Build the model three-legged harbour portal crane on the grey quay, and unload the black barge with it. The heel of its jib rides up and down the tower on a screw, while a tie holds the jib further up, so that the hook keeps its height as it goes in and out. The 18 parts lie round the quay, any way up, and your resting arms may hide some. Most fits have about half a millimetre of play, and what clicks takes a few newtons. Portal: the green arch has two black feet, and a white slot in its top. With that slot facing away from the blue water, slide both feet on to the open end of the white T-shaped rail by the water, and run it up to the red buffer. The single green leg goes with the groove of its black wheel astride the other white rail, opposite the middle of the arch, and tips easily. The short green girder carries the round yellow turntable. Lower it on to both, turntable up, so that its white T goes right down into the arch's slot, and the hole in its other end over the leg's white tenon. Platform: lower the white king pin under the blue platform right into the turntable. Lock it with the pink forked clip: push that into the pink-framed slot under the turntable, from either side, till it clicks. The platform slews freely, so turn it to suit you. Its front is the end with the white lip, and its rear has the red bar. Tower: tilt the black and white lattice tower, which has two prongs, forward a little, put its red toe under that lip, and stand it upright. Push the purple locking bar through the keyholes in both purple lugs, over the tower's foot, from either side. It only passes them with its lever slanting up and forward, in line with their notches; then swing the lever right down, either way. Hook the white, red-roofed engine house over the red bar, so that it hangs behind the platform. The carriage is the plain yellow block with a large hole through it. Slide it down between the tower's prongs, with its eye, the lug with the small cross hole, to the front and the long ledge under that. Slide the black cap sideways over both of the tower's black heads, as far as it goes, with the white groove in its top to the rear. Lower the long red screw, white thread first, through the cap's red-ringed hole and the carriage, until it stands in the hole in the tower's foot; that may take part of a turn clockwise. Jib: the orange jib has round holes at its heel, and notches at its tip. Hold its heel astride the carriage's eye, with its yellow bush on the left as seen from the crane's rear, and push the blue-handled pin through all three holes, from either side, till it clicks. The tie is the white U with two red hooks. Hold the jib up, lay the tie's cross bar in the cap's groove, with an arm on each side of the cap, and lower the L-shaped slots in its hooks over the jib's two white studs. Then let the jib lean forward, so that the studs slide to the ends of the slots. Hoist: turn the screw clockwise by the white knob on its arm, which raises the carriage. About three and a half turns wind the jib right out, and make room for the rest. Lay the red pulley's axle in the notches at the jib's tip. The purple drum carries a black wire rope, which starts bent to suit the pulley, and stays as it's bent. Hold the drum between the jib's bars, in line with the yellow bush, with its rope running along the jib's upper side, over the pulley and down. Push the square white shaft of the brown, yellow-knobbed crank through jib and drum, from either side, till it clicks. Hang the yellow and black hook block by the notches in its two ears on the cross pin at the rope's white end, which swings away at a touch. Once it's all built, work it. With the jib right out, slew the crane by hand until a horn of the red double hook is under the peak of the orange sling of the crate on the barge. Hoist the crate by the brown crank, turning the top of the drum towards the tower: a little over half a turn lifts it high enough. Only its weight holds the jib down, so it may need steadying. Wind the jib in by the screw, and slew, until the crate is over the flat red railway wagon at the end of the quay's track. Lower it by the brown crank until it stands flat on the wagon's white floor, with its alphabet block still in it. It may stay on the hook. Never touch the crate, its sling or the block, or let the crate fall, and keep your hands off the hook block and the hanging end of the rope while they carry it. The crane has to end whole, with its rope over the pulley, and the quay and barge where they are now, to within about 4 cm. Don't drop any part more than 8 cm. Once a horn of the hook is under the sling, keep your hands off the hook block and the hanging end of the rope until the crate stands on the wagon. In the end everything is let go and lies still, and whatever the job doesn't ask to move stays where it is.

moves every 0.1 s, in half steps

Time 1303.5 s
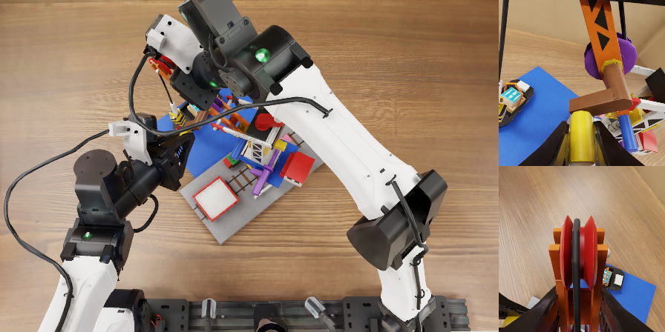C572 R466650341441575528542499591027 L468669323556531577579452462016

hold
R500502496498500500500 L496496504
R498504494496498500500 L493490508
R499504492 L493486510502500500500
R498502494 L491482509
R496502496 L489476511
R498502496 L487472513
L487466515
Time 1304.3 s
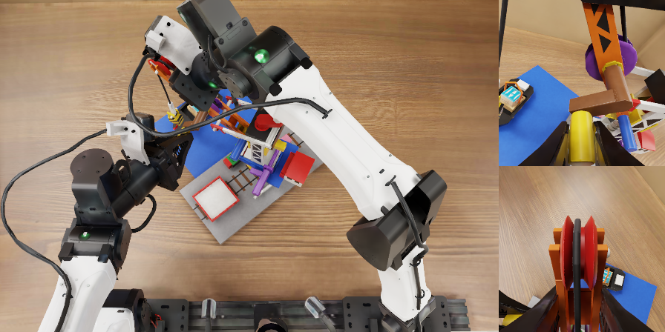C572 R466650341441575528541499591027 L467668323557531576578450462016

R498502498 L489468515
L489468515506500502500
L491470515508498503500
L491470515508498503500
L491470515508498505500
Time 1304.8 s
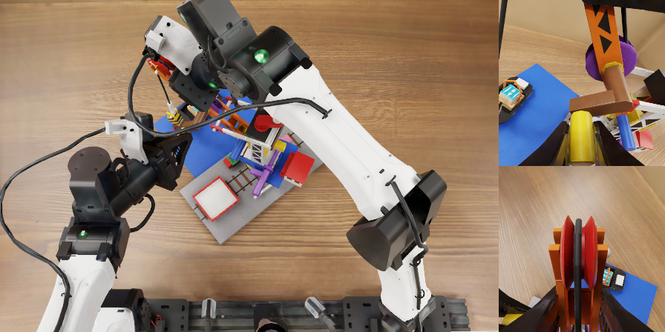C572 R466650341440575528541499591027 L467668323558532575577449462016

L491470515508498505500
L491472515508498503500
L495476512508498503500
R496502498 L497482508
R496502496 L500486504
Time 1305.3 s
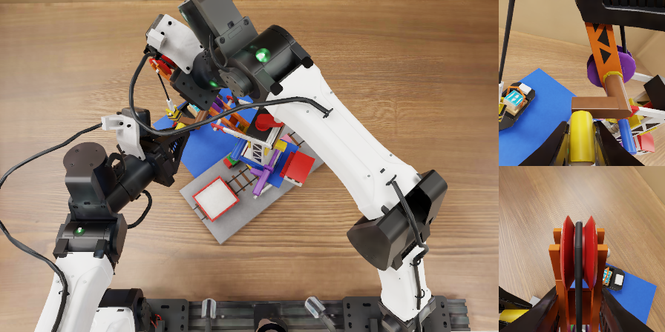C572 R466650341441575528542499591027 L466666324557531576578451461016

R496502496 L500488504
R496502496 L500490502
R496502496 L502492502
R496502496 L502492502
R496502496 L502494500
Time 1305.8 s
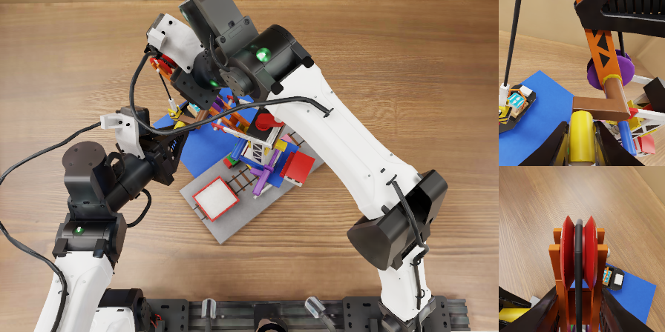C572 R467650341441575528542499591027 L466665324557531577579452461016

R496502496 L502496500
R494502496 L502496500
R494502496
R496502496
R498500502500500500500 L500496498
R502498506502500500500 L498496498498500498500
R503496508 L498496496
R503498508 L500498496
R501498508 L498500496
R501498508 L498502496
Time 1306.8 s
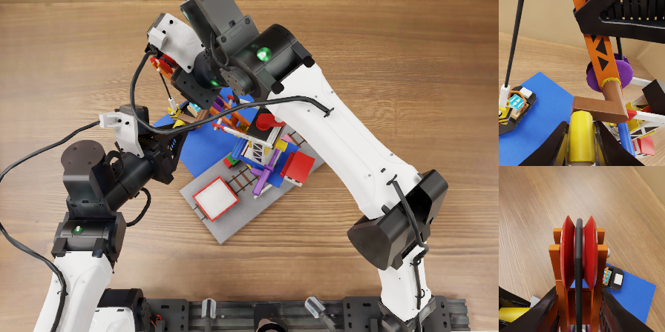C572 R467650341441575528542499591027 L466664325556530577579452461016

R501498508 L500502496
R501498508 L500502496
R501498508 L500502496
R501498508 L500502496
R501498510 L500504498
